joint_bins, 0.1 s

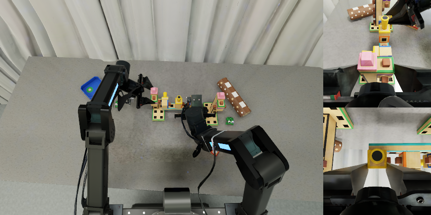R joints 27 115 47 32 25 15, 444 -101 131, 84 -3 -54, 2 100 -2, 31. L joints -5 148 124 -63 49 -94, 489 79 151, -3 -74 -67, -100 3 0, 63. Camera 55 30 936, 43 1 -90, -1 -100 -2

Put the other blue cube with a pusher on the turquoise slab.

128 128 128 128 128 128 0 128 128 128 128 128 128 69
